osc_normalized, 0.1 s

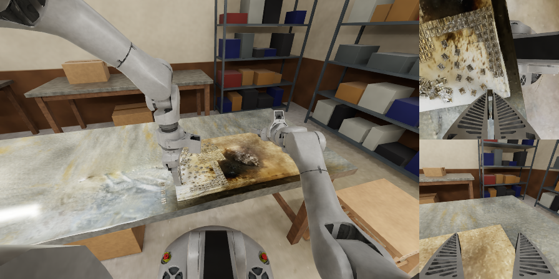R 519 -248 112, 91 -2 -42, -1 -100 2, 119. L 219 146 54, 0 -1 -100, -100 -7 0, 9. Base. Camera -235 24 547, 84 0 -55, 0 -100 0

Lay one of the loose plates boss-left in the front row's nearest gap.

[0.000, 0.000, 0.000, 0.000, 0.000, 0.000, -0.98, -0.012, -0.007, 0.004, 0.007, -0.002, 0.013, 0.89, 0.000, 0.000, 0.000]
